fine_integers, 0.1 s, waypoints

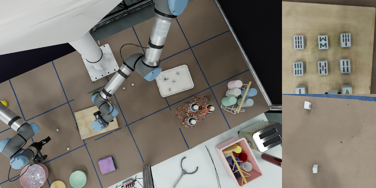R 425 -621 146, -26 -2 -97, 7 -100 0, 88. L 499 -143 52, 0 0 -100, 6 100 0, 16. Camera 521 155 1396, -8 4 -100, 42 91 0
42463,-62130,14585,31043,1079,-4065,8756,49905,-14288,5155,-953,-31383,-74,1560

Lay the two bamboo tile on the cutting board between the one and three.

42488,-62160,14521,30981,1078,-4214,8755,49766,-15783,3528,-237,-31411,7,0
